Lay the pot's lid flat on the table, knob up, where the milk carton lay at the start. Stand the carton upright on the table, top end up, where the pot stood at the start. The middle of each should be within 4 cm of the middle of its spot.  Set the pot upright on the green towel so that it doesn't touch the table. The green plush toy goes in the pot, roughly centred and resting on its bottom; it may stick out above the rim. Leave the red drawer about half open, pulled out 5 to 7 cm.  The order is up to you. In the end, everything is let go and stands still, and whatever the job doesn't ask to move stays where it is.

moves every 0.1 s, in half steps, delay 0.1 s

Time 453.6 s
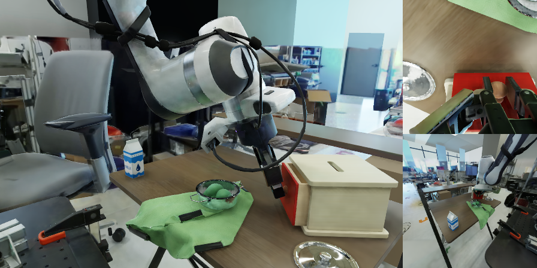C515 R539566377537593497505501600024e445430331

R464502502
R466502502
R468502501
R470502501
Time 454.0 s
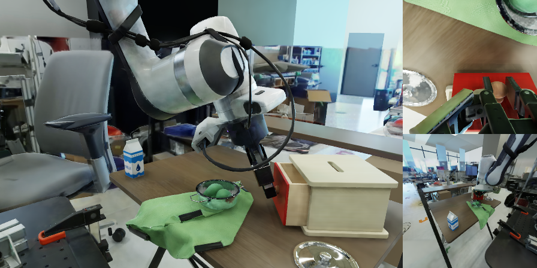C515 R535566377536593498505501600024e443429331

R470504501
R472504501
R476504501
R480504501
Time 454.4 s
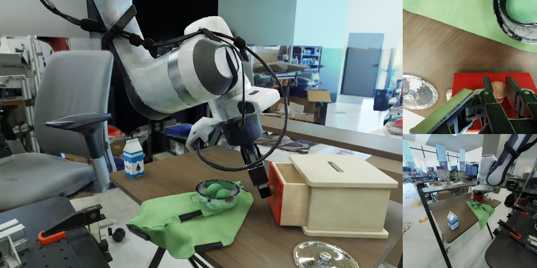C515 R533566377536593498505501600024e441428332

R484504501
R486504501
R490502500
R494502500
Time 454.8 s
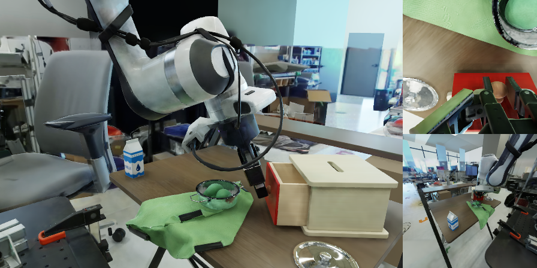C515 R531566377537593498505501600024e440428332

hold
hold
hold
hold
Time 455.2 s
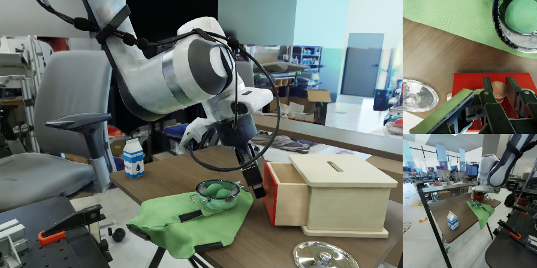C515 R530566377537593498505500600024e440427332

hold
R502502500500500500527
R502502500500500500527
R502502500500500500526
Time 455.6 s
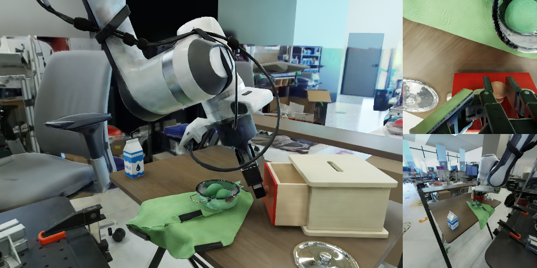C515 R530566377537593498505500600028e440427332

R504500502500498500518
R506498504500498498509
R506498504
R506498504
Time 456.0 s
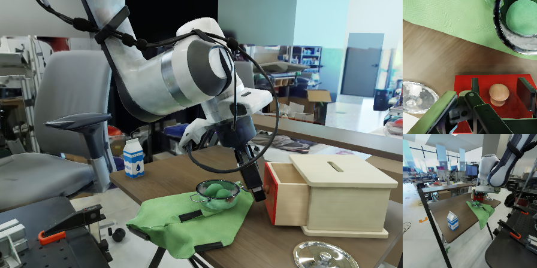C515 R530567377537593498505500600050e440427332

R504500502
R504500502
R504500502
R502500502
R502500504
R500494504
R496488502
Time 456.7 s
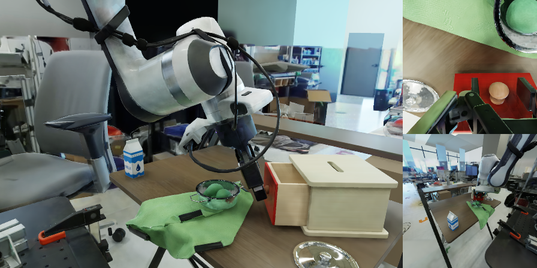C515 R530566377537593498505500600050e440427332

R490468502
R484448501
R476414499
R466388494
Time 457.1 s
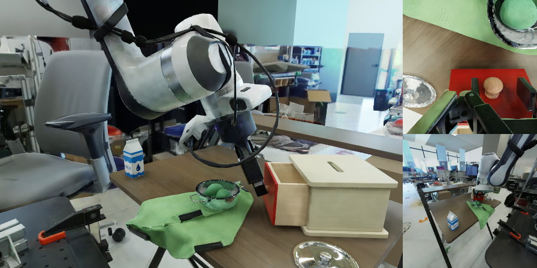C515 R531563379539592499504499600050e438426332

R457372486498502506500
R453364480498504506500
R455378476498502508500
R457394474496502508500
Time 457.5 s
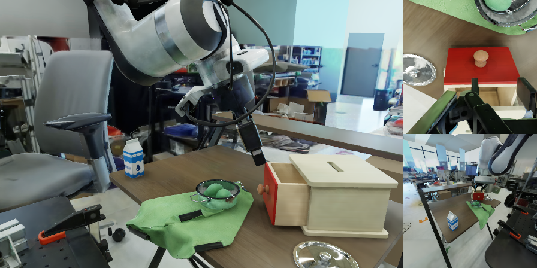C515 R529547381540592500505498600050e433417326

R461426476496500506500
R467450477496498506500
R471474479496498506500
R475488479496500506500
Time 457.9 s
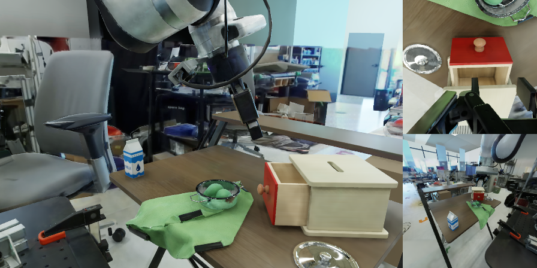C515 R527535380539592500505498600050e429411319

R479494481496500506500
R479494483496498504500
R481494483496498504500
R481492483496500504500
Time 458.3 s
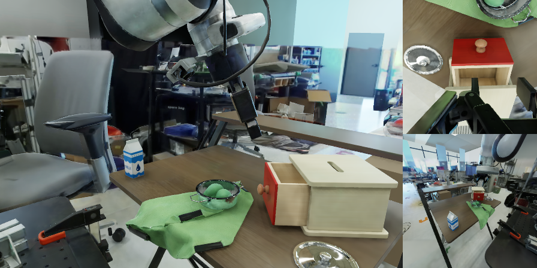C515 R526535379539592500505498600050e428410318

R483492485
R488492491
R494494494
hold
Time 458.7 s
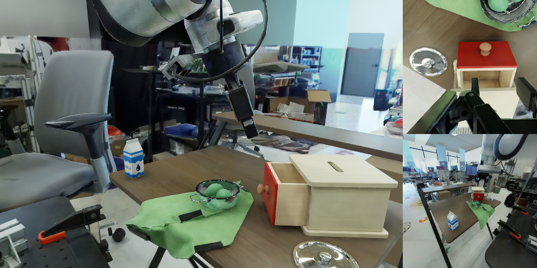C515 R524534378537593498505500600050e427409316

hold
R502502502
R502502502
R504502504
R504502502
R504502502
R504502502
R504502502
R504502502
R504502502
R504502502
R504502504
R504502504
R504502504
R504502504
R504500504
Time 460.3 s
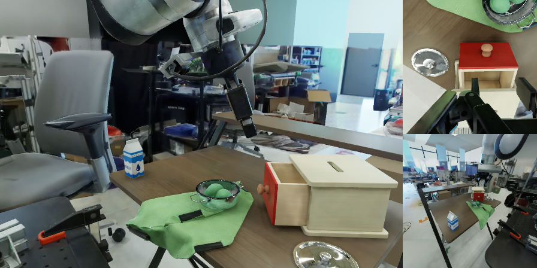C515 R524534377537593498505500600050e427408316

hold
hold
hold
hold
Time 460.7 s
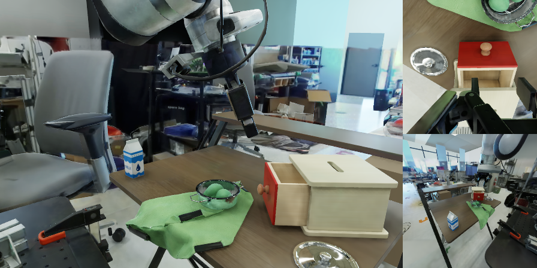C515 R524534378537593498505500600050e427409316

hold
hold
hold
hold
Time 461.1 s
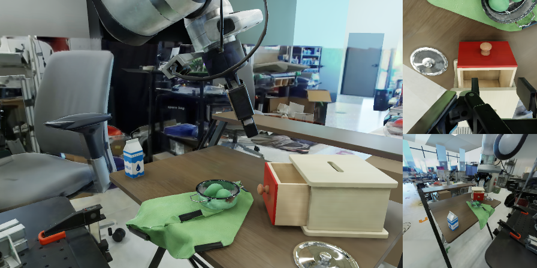C515 R524534378537593498505500600050e427409316

hold
hold
hold
hold
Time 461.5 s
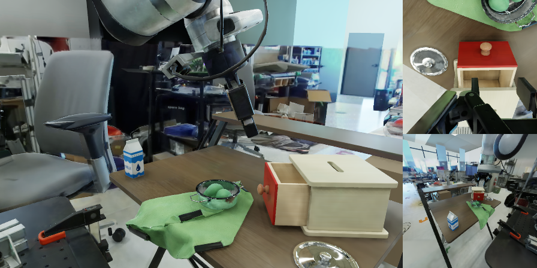C515 R524534378537593498505500600050e427409316

hold
hold
hold
hold
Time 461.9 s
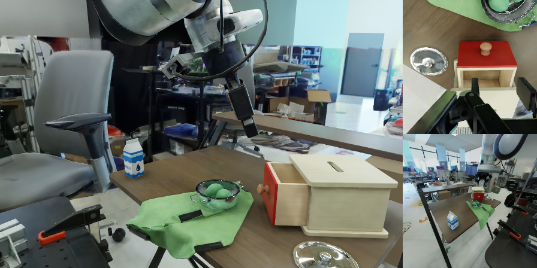C515 R524534378537593498505500600050e427409316

done
